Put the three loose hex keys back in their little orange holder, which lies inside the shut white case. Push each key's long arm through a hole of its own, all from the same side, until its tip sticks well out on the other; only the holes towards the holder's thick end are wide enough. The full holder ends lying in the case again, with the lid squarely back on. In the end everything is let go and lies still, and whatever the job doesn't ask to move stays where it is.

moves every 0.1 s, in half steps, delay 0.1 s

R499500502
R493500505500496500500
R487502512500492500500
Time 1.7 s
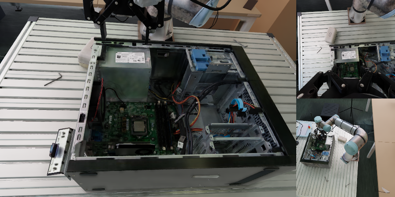C553 R493567332502600505600499496087

R479502519498486499500
R470502528498480499500
R461502534498472499500
R453504544496466498500
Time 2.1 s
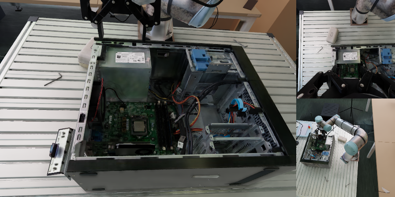C553 R491567334502600505600498502087

R448504550496462498500
R443506559496458498500
R441506564496454498500
R440508570496450498500
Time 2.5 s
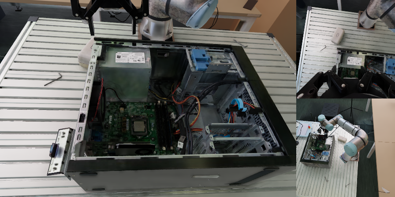C553 R484568341502600504598497519087

R440510575496446500500
R441512578496444500500
R443512581496442500500
R446514585496442500500
